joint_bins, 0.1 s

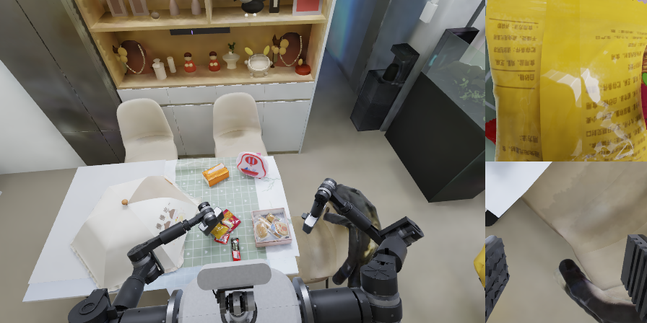R joints -49 47 53 -114 62 116 2, 406 -373 169, -1 -1 -100, 73 -68 0, 55. L joints 36 89 -19 -75 -49 89 -110, 507 117 38, 7 -9 -99, 70 -70 11, 80. Camera -103 -16 1342, 64 -4 -77, -9 -100 -2

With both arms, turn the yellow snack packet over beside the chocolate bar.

128 128 128 128 128 128 128 177 128 128 128 129 128 128 128 255
